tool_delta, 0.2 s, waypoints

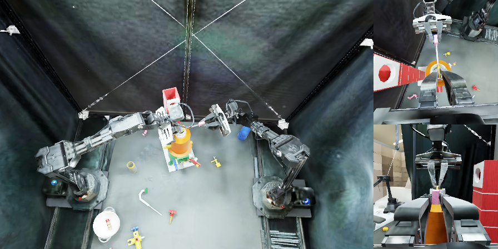R 103 894 446, -88 -33 -35, -36 -2 93, 9. L 7 879 413, 68 71 21, 29 0 -96, 3. Camera 1226, 4 90 44, 100 -4 0

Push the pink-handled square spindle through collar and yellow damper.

R494494503502498501491 L500500500500500500497
